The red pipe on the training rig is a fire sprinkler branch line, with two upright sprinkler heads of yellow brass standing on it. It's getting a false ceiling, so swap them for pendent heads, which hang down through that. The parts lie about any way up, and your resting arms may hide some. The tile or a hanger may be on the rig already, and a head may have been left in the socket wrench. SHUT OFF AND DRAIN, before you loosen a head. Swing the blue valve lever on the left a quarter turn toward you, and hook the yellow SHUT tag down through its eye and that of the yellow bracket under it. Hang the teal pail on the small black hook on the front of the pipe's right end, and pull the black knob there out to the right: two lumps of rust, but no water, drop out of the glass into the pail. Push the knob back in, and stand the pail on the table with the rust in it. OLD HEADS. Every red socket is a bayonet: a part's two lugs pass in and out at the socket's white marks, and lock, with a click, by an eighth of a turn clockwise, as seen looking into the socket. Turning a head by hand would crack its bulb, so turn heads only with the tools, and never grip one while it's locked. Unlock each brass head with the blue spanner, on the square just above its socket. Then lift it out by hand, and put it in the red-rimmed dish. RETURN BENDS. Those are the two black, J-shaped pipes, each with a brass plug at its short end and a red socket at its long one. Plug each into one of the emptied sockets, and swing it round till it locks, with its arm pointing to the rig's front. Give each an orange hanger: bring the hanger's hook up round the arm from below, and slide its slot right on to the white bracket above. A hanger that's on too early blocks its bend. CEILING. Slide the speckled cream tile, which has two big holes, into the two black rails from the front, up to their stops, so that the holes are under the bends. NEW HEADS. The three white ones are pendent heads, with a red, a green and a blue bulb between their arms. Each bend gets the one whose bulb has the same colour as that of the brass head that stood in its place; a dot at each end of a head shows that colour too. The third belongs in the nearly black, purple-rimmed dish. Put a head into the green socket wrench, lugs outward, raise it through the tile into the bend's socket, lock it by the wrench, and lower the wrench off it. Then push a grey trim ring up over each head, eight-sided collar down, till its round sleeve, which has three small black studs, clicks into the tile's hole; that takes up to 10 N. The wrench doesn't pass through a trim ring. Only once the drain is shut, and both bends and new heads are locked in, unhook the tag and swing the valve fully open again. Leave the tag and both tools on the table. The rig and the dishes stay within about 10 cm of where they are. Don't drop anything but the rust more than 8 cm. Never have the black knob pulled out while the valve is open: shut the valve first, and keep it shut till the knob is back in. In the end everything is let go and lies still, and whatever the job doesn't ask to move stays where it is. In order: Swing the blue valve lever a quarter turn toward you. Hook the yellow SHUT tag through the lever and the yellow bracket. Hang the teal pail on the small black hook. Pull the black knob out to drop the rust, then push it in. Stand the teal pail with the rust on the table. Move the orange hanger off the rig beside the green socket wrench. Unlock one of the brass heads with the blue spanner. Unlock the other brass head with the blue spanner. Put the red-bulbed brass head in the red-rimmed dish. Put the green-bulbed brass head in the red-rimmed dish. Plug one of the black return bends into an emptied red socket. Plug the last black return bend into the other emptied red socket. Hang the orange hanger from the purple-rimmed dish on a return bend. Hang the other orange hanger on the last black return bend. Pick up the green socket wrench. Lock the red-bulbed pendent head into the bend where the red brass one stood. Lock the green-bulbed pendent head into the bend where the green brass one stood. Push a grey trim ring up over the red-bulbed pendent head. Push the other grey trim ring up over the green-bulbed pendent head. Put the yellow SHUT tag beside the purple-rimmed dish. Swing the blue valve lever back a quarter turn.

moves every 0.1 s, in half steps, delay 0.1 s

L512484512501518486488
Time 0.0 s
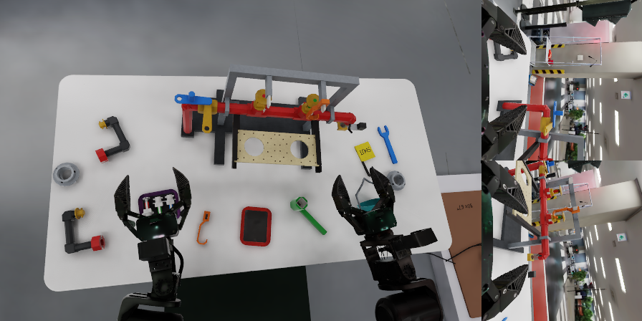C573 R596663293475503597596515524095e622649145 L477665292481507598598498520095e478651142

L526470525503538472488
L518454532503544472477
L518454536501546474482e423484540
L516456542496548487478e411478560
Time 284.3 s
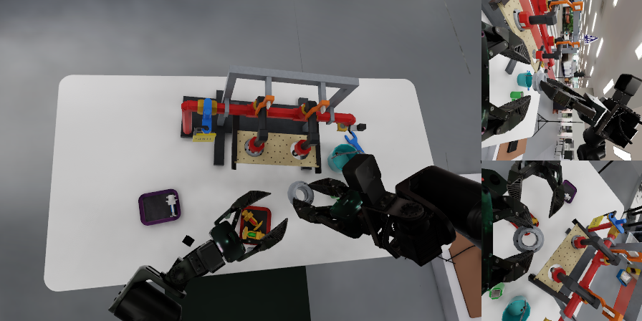C573 R561660273463586536577507563048e655619227 L552662267585500553553500415065e453645160

R492500500
Re506492503
Re506490503
hold
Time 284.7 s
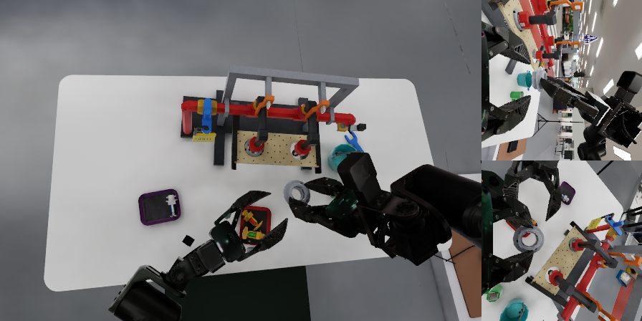C573 R559660273463586535577507563048e654619228 L552662267585500553553501415065e453645160

hold
hold
L516502511498504498500
L529504520498506498500
L525500519
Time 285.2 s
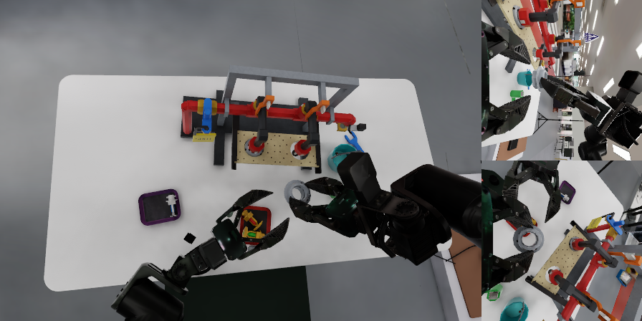C573 R559660273463586536577507564048e654618228 L554663268586500552552499414065e455646162

L521500516500502498500
L520502514
L518502512
L515500509
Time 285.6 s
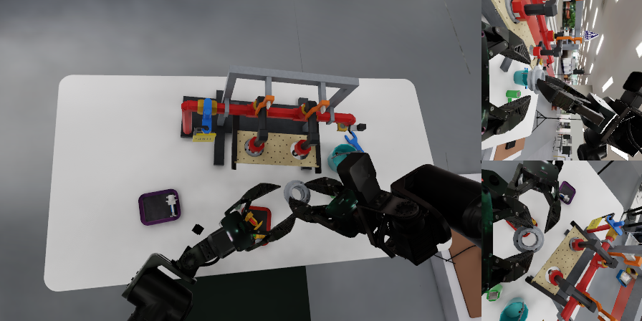C573 R559660273463586536577507564048e654618228 L559663272586499550550499414065e458649166

L511500506
L509500508
L511500508
L507498505
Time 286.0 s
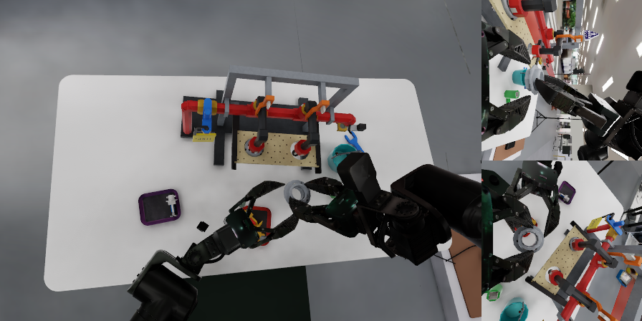C573 R559660273463586536577507564048e654618228 L561663273586499550550499414065e460650167

L506498503
L505500505
L506500503500500498463
L502500502500500498463
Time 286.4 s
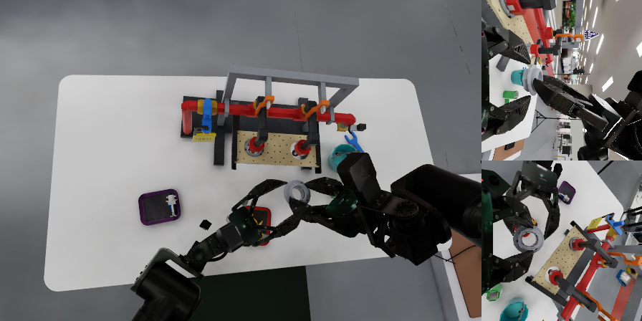C573 R559660273463586536577507564048e654618228 L562663274586499550550499414061e461650168

L500500500500500500471
L500498500500500500480
L500498500500500500480
L500498500500500500480
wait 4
R498498500500500500514
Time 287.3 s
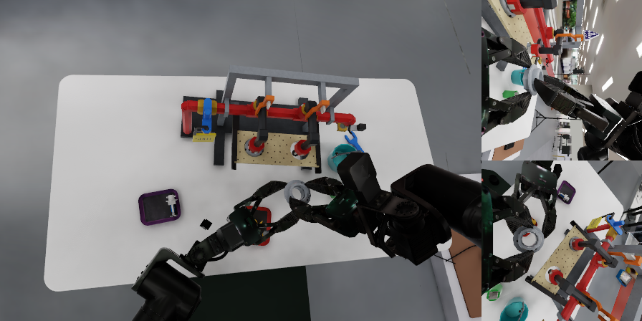C573 R559660273463586536577507564048e654618228 L563663274586499550550498414049e462651168

R498498500500500500514
R500500500500500500511
R500502500500500500505
hold
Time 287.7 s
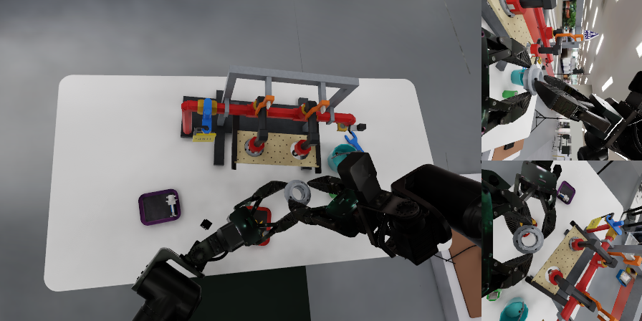C573 R559660273463586536577507564059e654618228 L563663274586499550550498414049e462651168

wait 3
R500498500
R502496498
R507482493 L500504500502498500490
R514470489 L502508502504494499490
R520458494501506504500e534462492 L507530503504484501490
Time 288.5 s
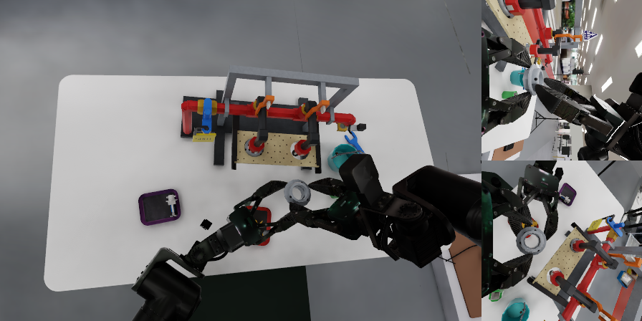C573 R559658271463586535576507564060e655617228 L562663274586498551551499414049e462651168

R521454496500512508500e541458486 L516550503504478503490
R520470510499522516500 L524572501501470506490
R514484521497530524500 L527588505498462510490
R513504537496540532500 L530590514495466507490
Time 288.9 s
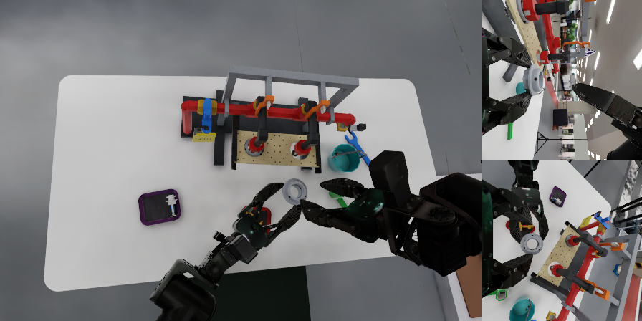C573 R562651272459582539583516554060e663612223 L564674277573500568568505427049e471654164

R509518549496546540500 L530584526493470505490
R528526546503540537500 L520562553492474500490
R545528543512534533500 L519542569493480497490
R572526540523522527500 L508520583494488497490e527508572
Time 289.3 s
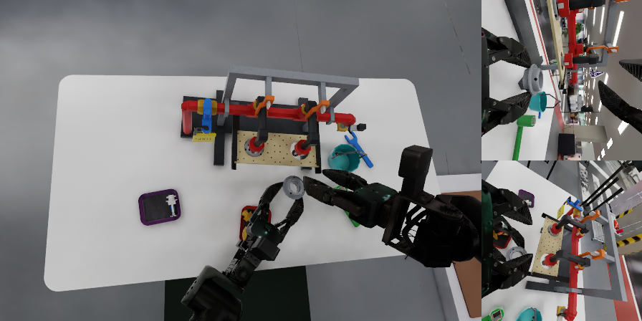C573 R566652284451568555587539530060e671615208 L569689285557505582582503442049e485658164

R589526533532514523500 L505508589495494495490e510502585
R608530531540510514500 L504500576
R611536525542508512500 L505498558
R614546510538506501500 L505498536
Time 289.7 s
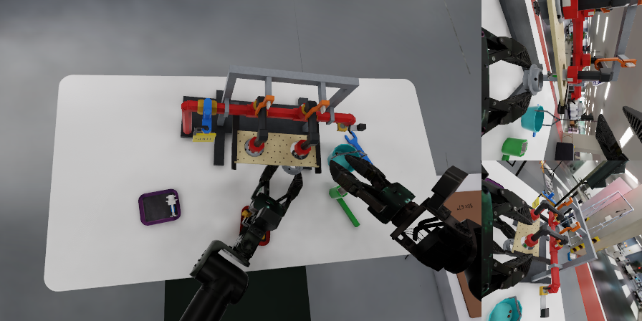C573 R583652294447537576582545535060e681606191 L570691300554506584584500446049e489659178

R611554495536506493500 L501496525e487494536
R603556473534506482500e501506465 L502498513e478494530
R600560456532506472500 L504500503
R587554452526506468500 L504502499
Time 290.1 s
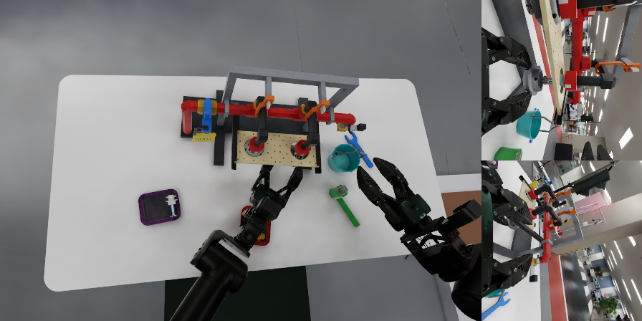C573 R604659292451516586586526545060e682603184 L570691305554506584584500446049e488658184

R578550454522506470500
R554536464514504478500 Le485496513
R539528477509504485500 Le483494515
R518512489505502493500
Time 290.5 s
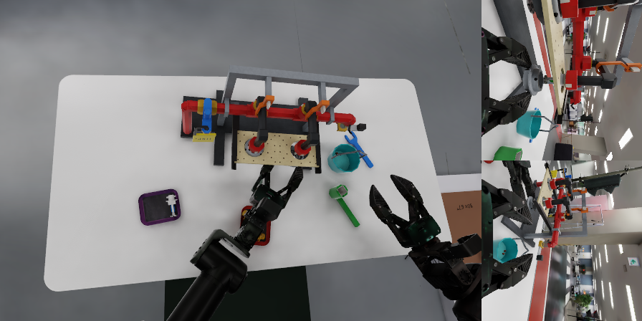C573 R616666284456511589590502544060e682604180 L570691305554506584584499446049e487658185

R509508498
hold
hold
hold
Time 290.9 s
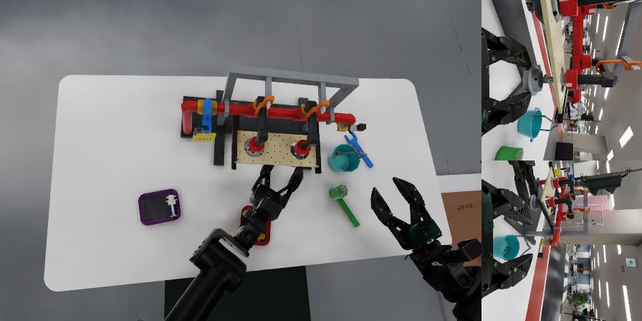C573 R618667283457510589590500544060e682605179 L570691305554506584584500446049e486657186

hold
hold
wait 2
L498496500
L498490502500496500490
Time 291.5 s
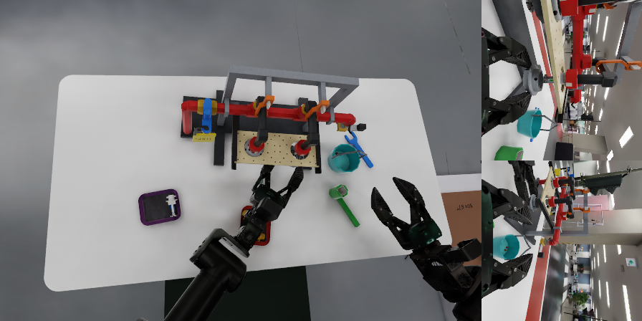C573 R618667283457510590590500544060e682605179 L570691305554506584584500446049e486657186

L498488502
L502486500502498498490
L500486502505498497490e491496513
L500484500507500495490e491496517
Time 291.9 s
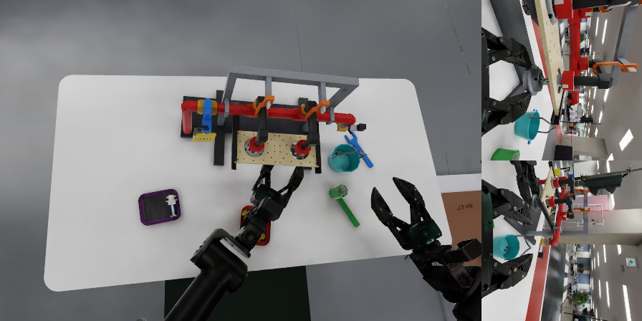C573 R618667283457510590590500544060e682605179 L569689305552505585586499448049e486657186

L502492498
L502494500502500498490
L502488500505500497490
L502490500
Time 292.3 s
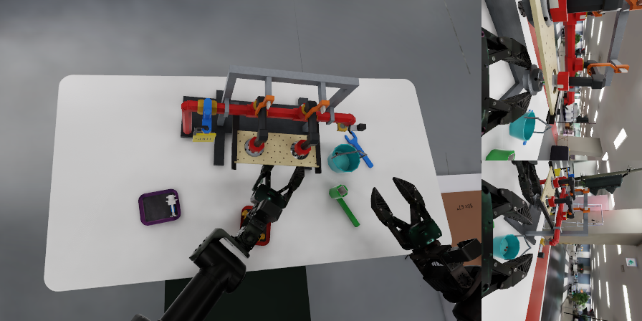C573 R618667283457510590590500544060e682605179 L569686305552501586586500448049e485657188

L504490501505500497490
L504484501507500495490e499496516
L504490501e495494517
L504492501504502499490
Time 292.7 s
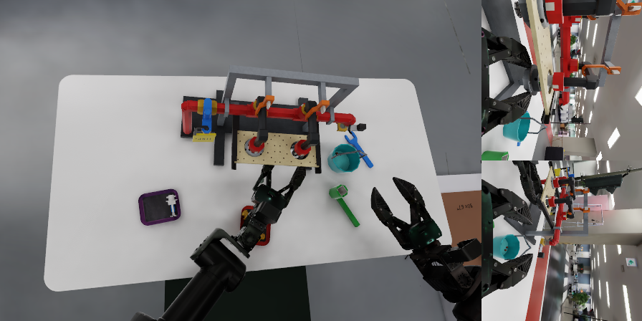C573 R618667283457510590590500544060e682605179 L569684305551496586586499449049e485657189

L502488500507502497490
L502492500
L504492499
L504488499
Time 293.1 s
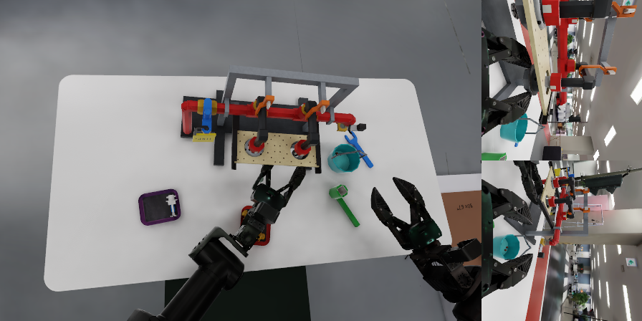C573 R618667283457510590590500544060e682605179 L569683306552493585585499448049e485656191

L504486499e486494510
L502486498e484494511
L506486499
L506484499
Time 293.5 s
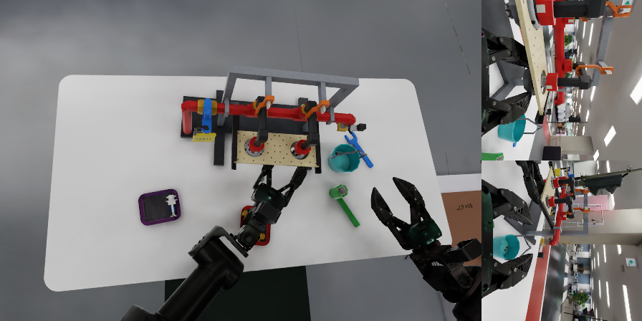C573 R618667283457510590590500544060e682605179 L569681306552493585585500448049e482655192

L504482499
L502480500
L504474501
L504470501
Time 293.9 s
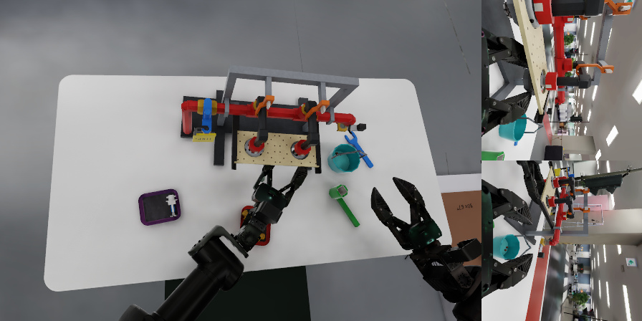C573 R618667283457510590590500544060e682605179 L569681305552495585585500448049e481655191

L504470501
L504472501505500495490e494496509
L504472503505500495490
L506472503
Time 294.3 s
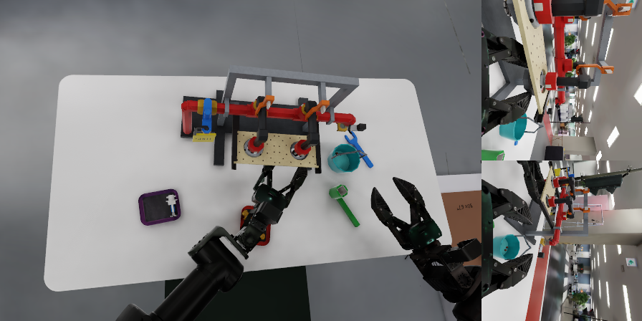C573 R618667283457510590590500544060e682605179 L569679305552495585585499448049e480655192

L502488502
L502490502
L502492502
L502492502
L500498502
L499504504
L499506504
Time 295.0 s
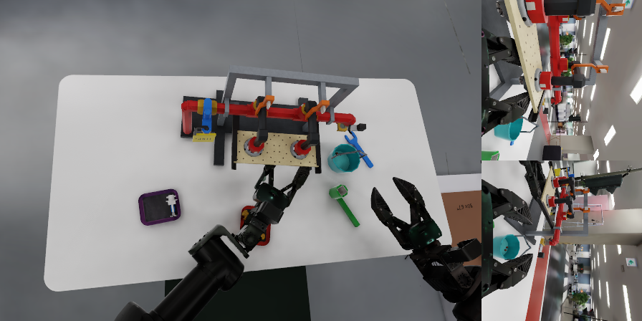C573 R618667283457510590590500544060e682605179 L569678305552493585585499448049e480655192

L499506504498500502518
L499504504498500502518
L498502502500500502514
L498514498498500502506
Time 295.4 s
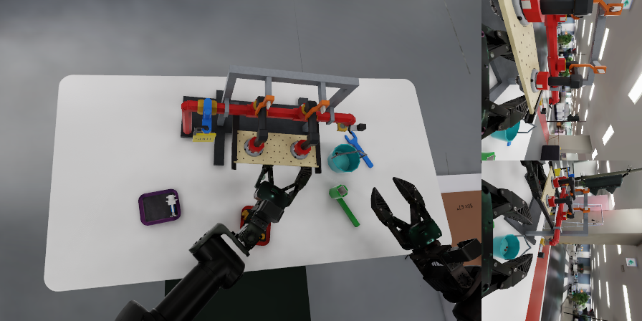C573 R618667283457510590590500544060e682605179 L570676306552492585585499448062e480655193

L498514498
L498512498
L500506498
L500506498
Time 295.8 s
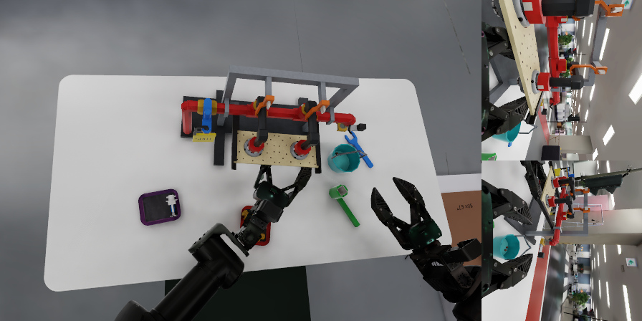C573 R618667283457510590590500544060e682605179 L569677306552493585585499448065e480655193

L500510498
L500514498
L502508498
hold
hold
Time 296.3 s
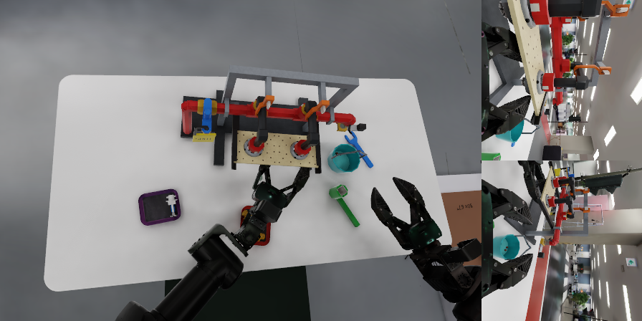C573 R618667283457510590590500544060e682605179 L569679306552494585585499448065e480655193

hold
L490502480
L477506461
L468512443
L467510437502498500500
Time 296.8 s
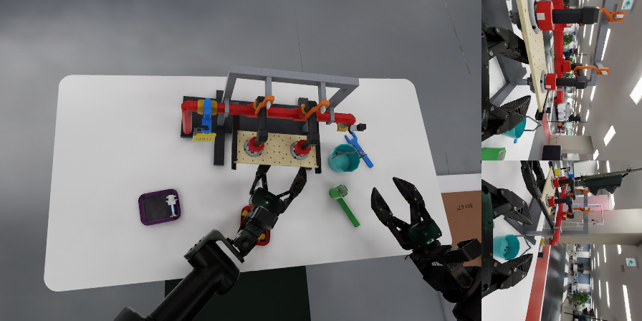C573 R618667283457510590590500544060e682605179 L566680301552493585585499448065e477655189

L467508428502494500500
L466506422502492498500
L453500428505486497500
L436498439507480497500
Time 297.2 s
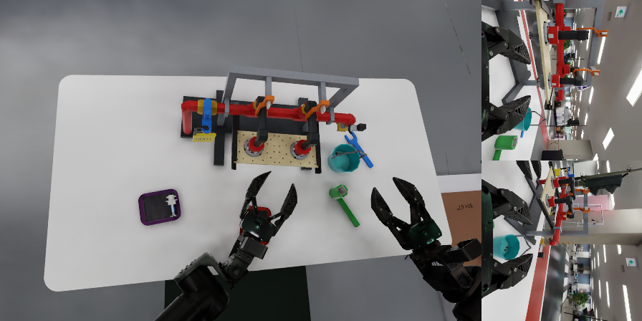C573 R618667283457510590590500544060e682605179 L558681287547491588588500453065e470654179

L412492459509478498500
L392488477509476498500
L378486491508474500500
L373484494509474498500e475486461
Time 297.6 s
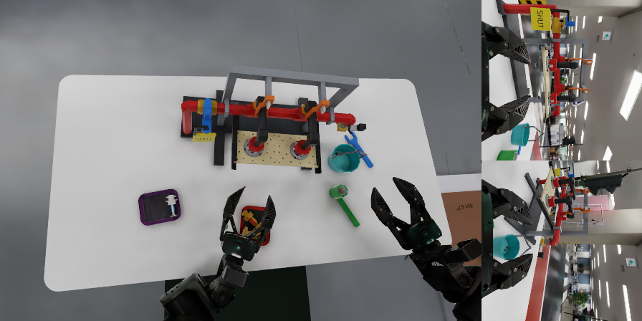C573 R618667283457510590590500544060e682605179 L539679280531485594595501469065e465652170

L379484505509474498500e486490469
L383490514508474500500
L409490539508478500500
L429492564506480499500
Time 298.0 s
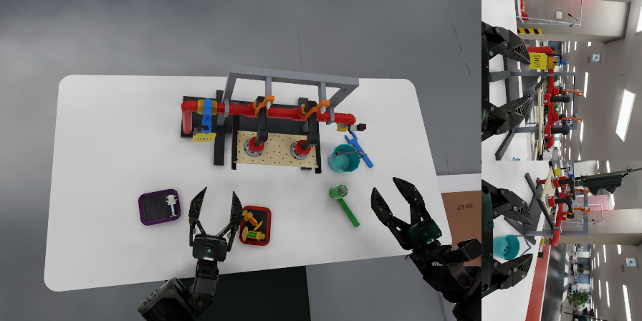C573 R618667283457510590590500544060e682605179 L516676281514479597599500486065e462651166

L458490580506484499500
L478490583506488499500
L489492565504492499500
L493494548504494501500
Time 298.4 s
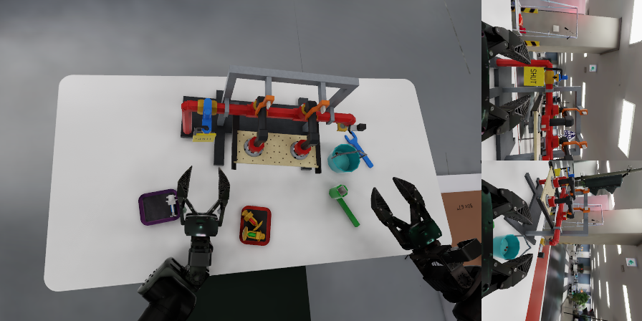C573 R618667283457510590590500544060e682605179 L508676295504475597600500496065e467653174

L495496526
L498496510
L497496504
L498498502
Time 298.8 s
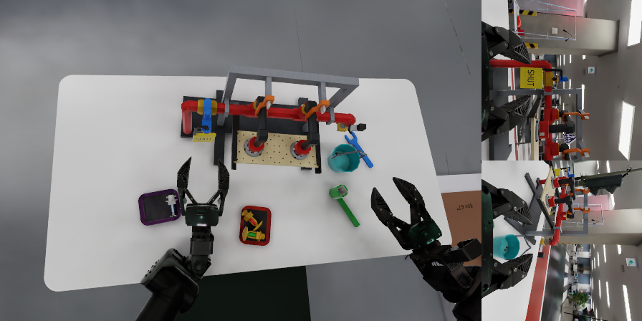C573 R618667283457510590590500544060e682605179 L508675300502474597600500498065e469654178

hold
L498498502
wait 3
L499492518494504501500
L497486536489508502500
L498478542491508502505
L502480541493506503506
L505486529
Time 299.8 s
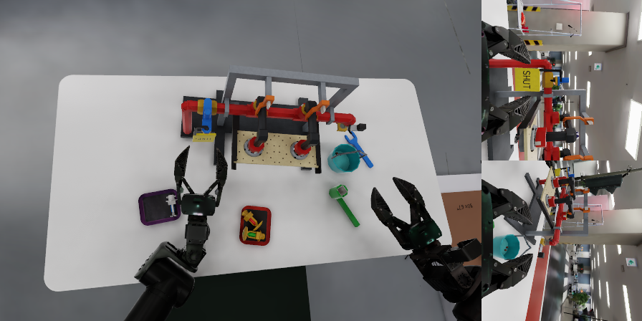C573 R618667283457510590590500544060e682605179 L507673307506481598600501494067e465652179

L502490519
L502498511
L502502509
L501504504500500500462
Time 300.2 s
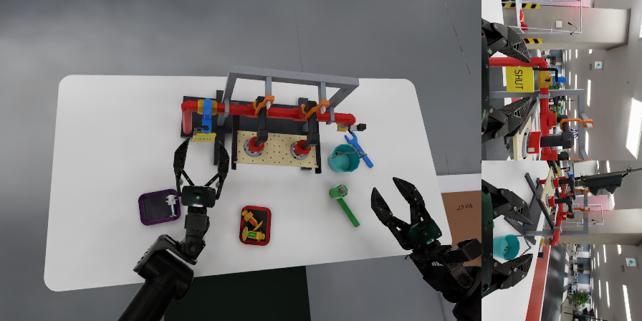C573 R618667283457510590590500544060e682605179 L507671311508481598600502493070e465652182

L500504500500500500462
L500502500500500500470
L502500500500500500487
hold
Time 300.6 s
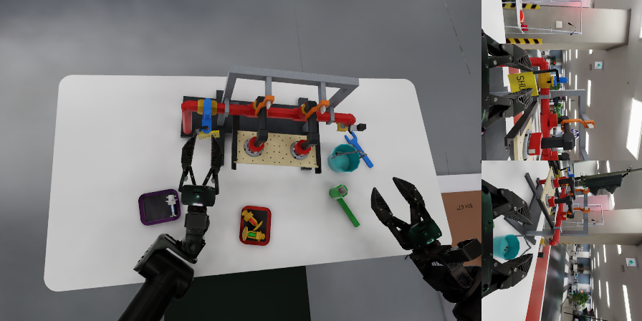C573 R618667283457510590590500544060e682605179 L507672311507481598600502493035e465652182

hold
hold
hold
L500486498
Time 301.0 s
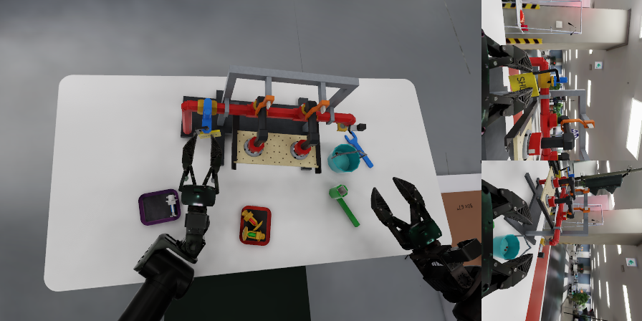C573 R618667283457510590590500544060e682605179 L507672311507481598600502493033e465652182

L500472498
L498462500
L498464500
L498476487
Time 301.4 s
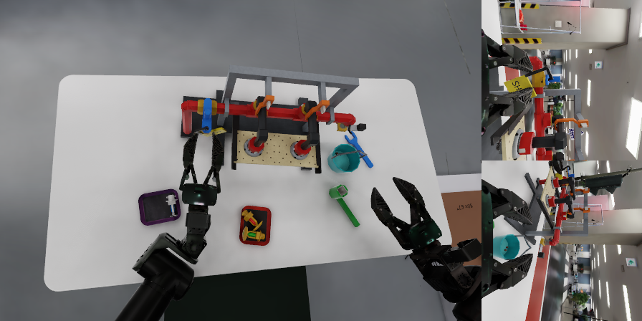C573 R618667283457510590590500544060e682605179 L508667311507481598600502493033e462650181

L498490479
L498500477
L499502485
L498500487
